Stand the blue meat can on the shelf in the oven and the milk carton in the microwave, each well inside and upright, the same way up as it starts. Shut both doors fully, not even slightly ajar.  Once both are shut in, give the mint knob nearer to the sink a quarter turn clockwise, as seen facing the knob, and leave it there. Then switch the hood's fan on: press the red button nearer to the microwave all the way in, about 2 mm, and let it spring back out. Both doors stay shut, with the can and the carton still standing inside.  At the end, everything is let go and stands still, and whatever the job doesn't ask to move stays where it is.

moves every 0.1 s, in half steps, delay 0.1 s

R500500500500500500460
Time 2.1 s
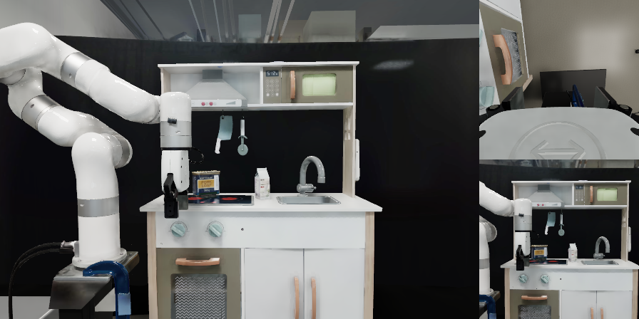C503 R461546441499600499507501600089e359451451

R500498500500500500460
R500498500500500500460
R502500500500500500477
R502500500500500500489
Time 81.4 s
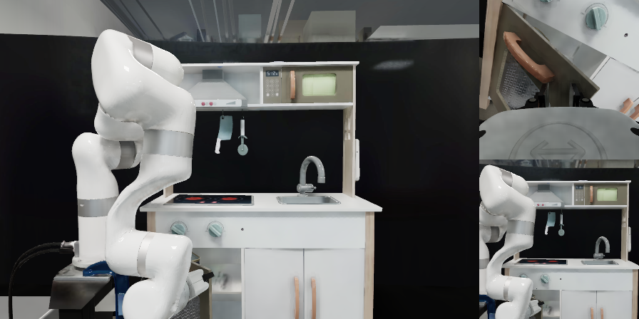C503 R472587441514530594410543500028e459463403

R522502518504496493500
R520502517501496494500
R518502519501496494500
R517504521504496493500
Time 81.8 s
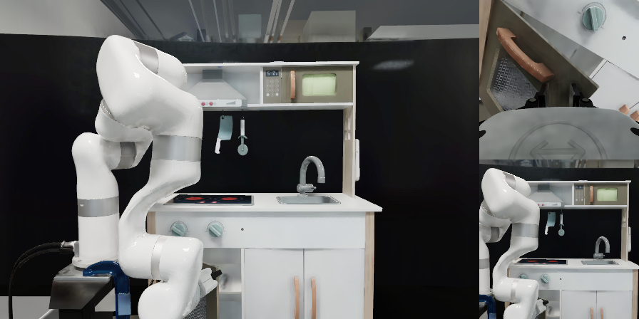C503 R477587445513528595412548498028e460465404

R519504521504496493500
R518502519503496495500
R517502521503496495500
R517504523503496495500
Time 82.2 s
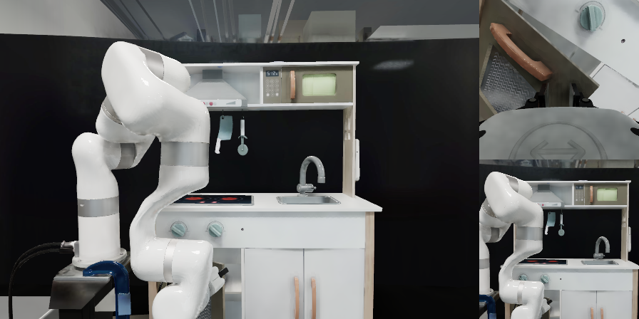C503 R481588450512524596415552497028e463467404

R517504523504496493500
R516502520504496493500
R515502522503496495500
R515502524501496494500
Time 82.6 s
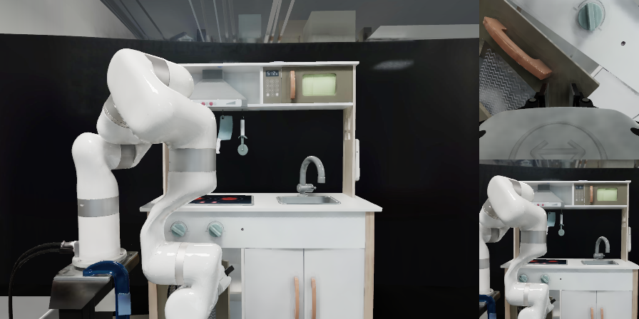C503 R484588454510522597417556496028e464469404

R515504524504496493500
R515502522504498493500
R513504524503498495500
R510502525503496495500
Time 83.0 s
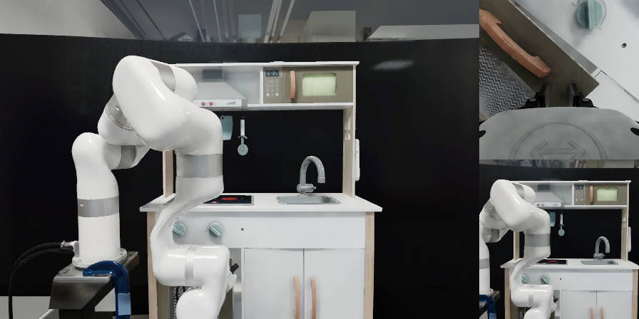C503 R487589459509519598420560496028e466472405

R510502527503496495500
R511502523503498495500
R510504525504498493500
R510504527504496493500
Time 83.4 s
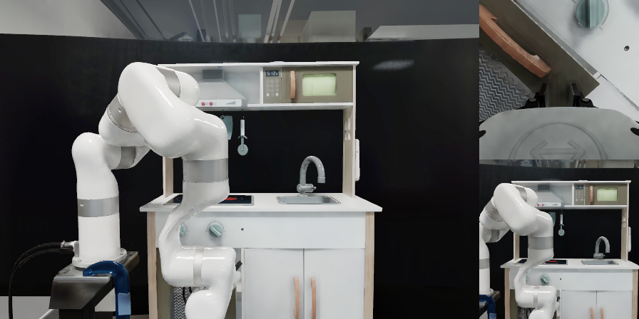C503 R489589464508516598423564496028e468474406

R510502527503496495500
R508502525503498495500
R506502524503498495500
R508504527504496493500
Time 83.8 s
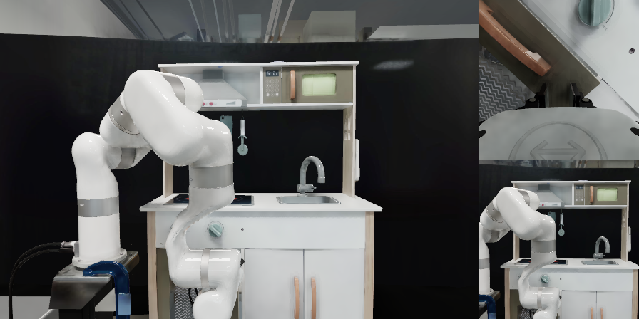C503 R491590470507513599426567496028e470477406

R507504529504496493500
R508502527503498495500
R505502522503498495500
R503502519
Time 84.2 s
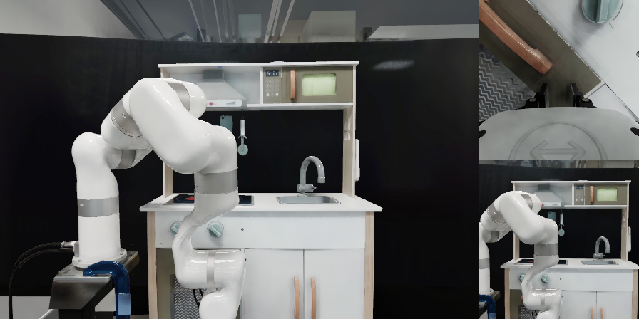C503 R492591475506511599429571496028e471479407

R502502517503498497500
R502500517
R501500511
R499500504
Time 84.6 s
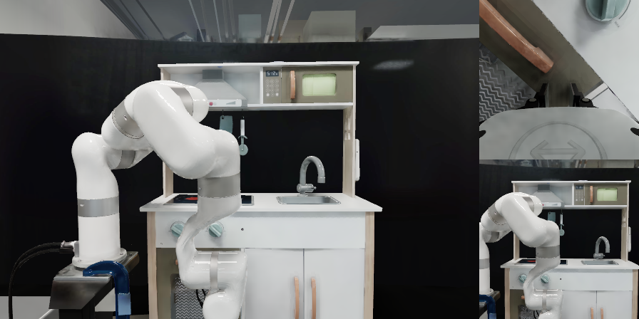C503 R493591478505509599431572497028e472480407

R497496489502500499500
R493490480507500498500
R493490471506500500500
R494492476504500499500
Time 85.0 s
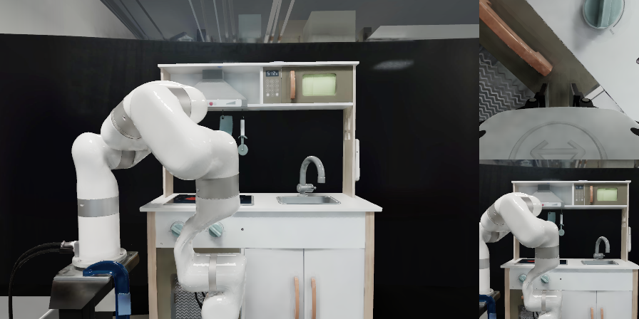C503 R492589476504506600432573499028e471481406

R495488480504500499500
R492484482504500501500
R490482481504500499500
R490482483
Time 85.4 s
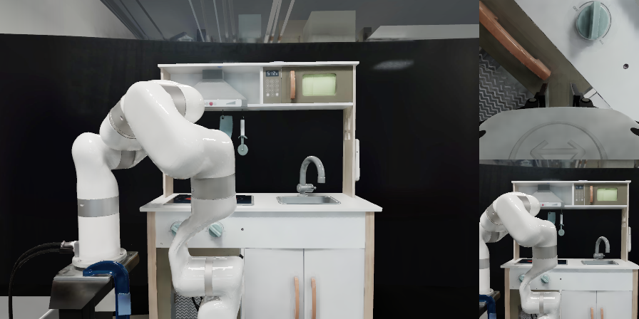C503 R490586472504502600432573501028e470480404

R490480491
R490476498502500500500
R490474500
R490476498
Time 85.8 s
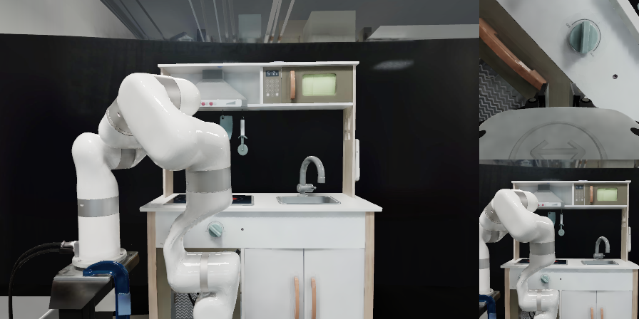C503 R488582470504500600432573502028e468477404

R490476498
R490474500
R487472501
R489476501
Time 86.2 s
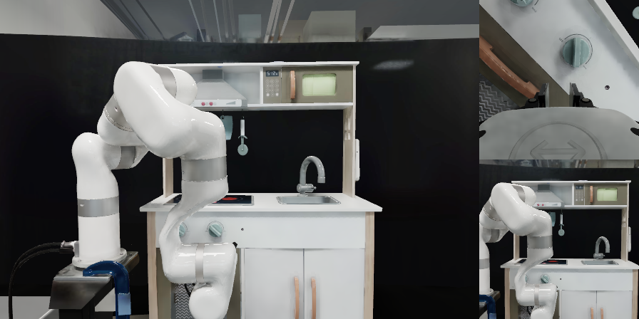C503 R486576470504500600432573502028e465471404

R489476501
R489474501
R489474501
R489476501
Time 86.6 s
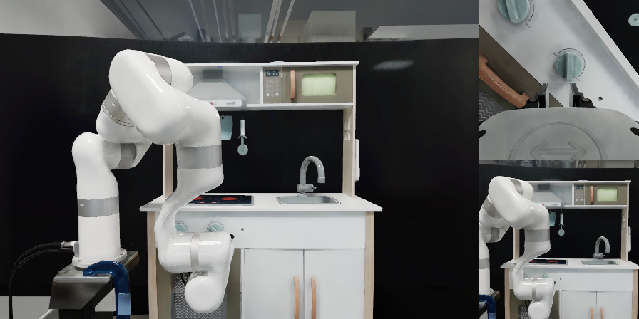C503 R484571470504500600432573502028e463467406

R489474501
R489474501
R487474501
R489476501
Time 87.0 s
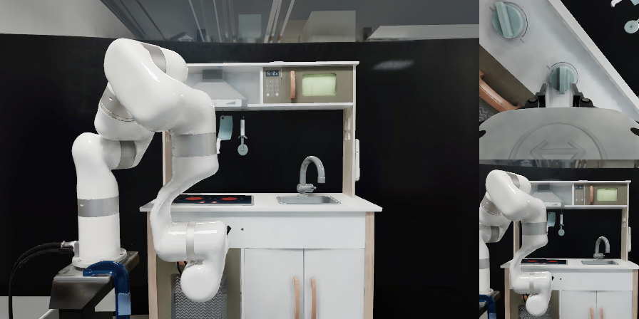C503 R482566471504500600432573502028e461462407

R494486500
R498496500
hold
hold
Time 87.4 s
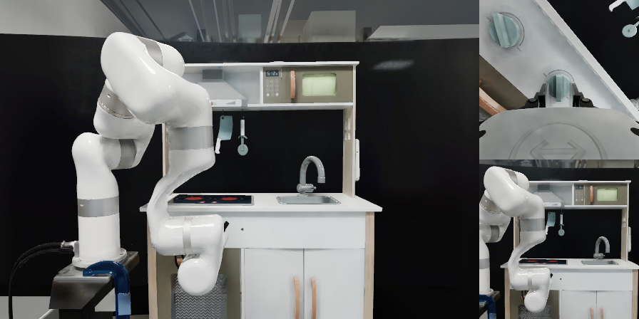C503 R481563471504500600432573502028e459459408

hold
R500500506
R501500515
R500500518
R499500520
R499498520
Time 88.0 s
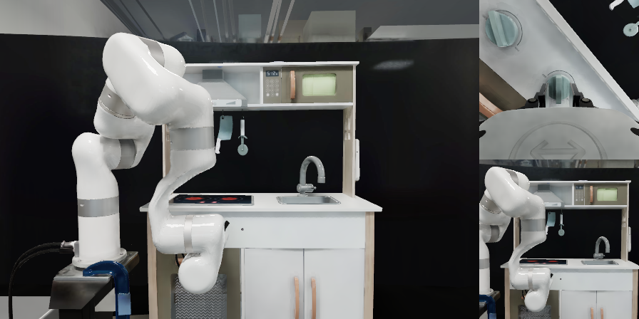C503 R482564474504500600432573503028e460459409

R499498520
R500500510500500500495
R499500504500500500495
R500500502500500500494
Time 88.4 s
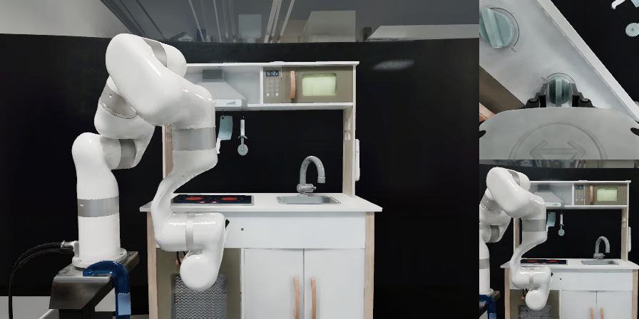C503 R482564476504500600432573503024e460459410

R500500502500500500494
R500500500500500500494
R500498500500500500494
R500500500500500500494
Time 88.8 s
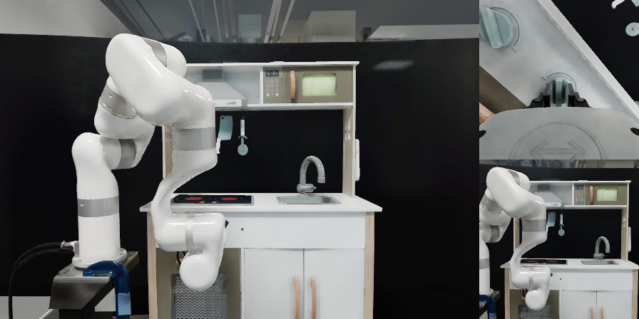C503 R482564476504500600432573503018e460459410

R500500500500500500494
R500500500500500500495
R500500500500500500495
R500500500500500500495
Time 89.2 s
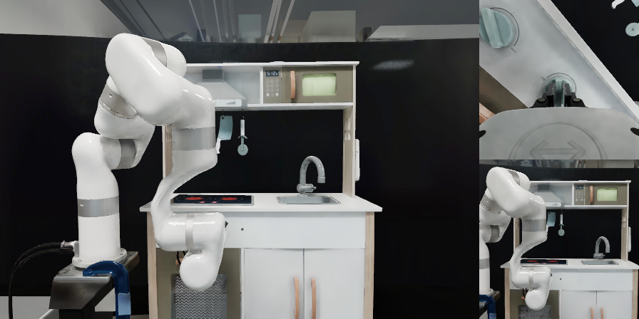C503 R482563476504500600432573503010e460459410

R500500500500500500495
R500500500500500500495
R500500500500500500495
R500500500500500500495
R500500500503500544507
R500500500504500590500
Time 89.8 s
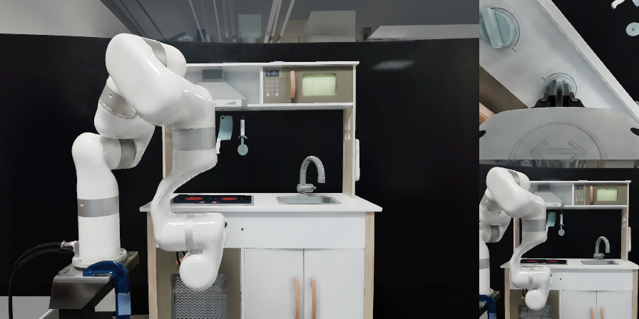C503 R481564476504500600421561503008e461459411

R500500500503500596500
R500500500503500596500
R500500500503500596500
R500500500503500596500
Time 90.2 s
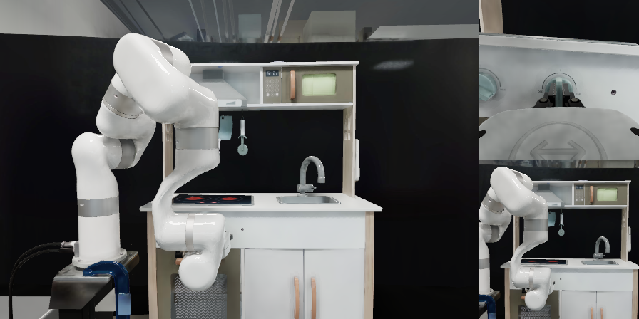C503 R481564476504500600400497504008e462459414

R500500500505500596500
R500500500505500596500
R500500500502500552500
hold
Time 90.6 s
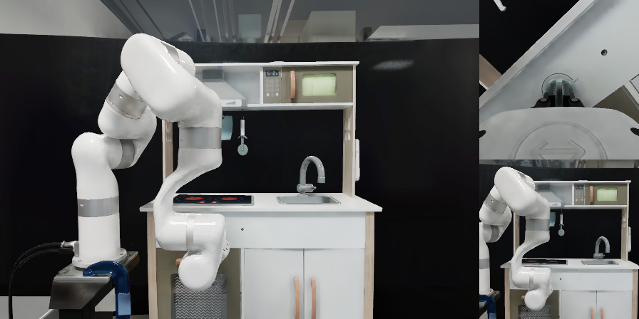C503 R481564476504500600426433503008e464459417

R500500500500500500519
R500500500500500500519
R500500500500500500514
hold
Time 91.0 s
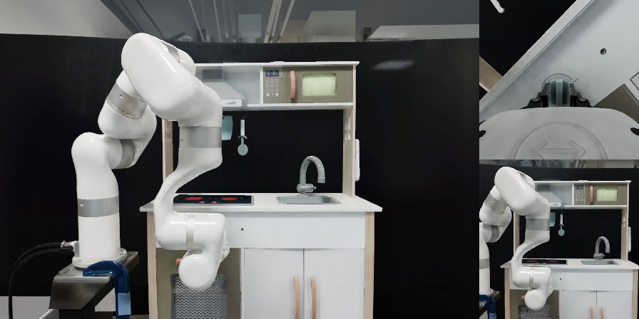C503 R481563476504500600427432503026e464458417

hold
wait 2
R498500491
R498500483
R500502482
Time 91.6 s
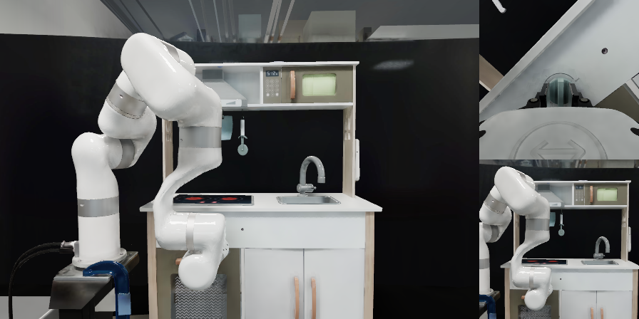C503 R481563475504500600427432503026e464458417

R500494482
R501486478
R503486478
R501486480
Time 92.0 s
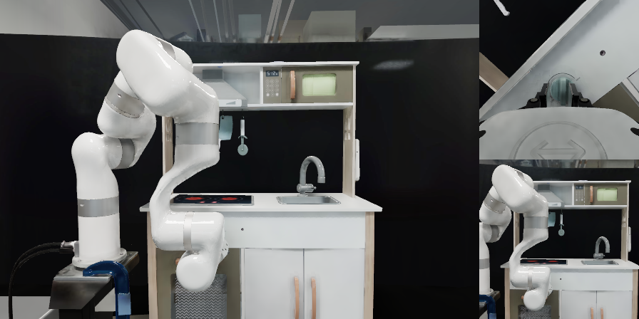C503 R481562471504500600427432503026e462457416

R499484477
R501486480
R500494490
R501498496
